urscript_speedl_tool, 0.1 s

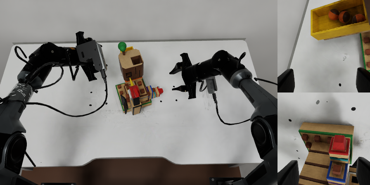R 128 698 391, -54 82 18, 14 30 -94, 57. L -144 612 445, 50 70 51, 26 44 -86, 65. Camera 850, -1 90 44, 100 1 0

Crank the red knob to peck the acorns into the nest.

halt
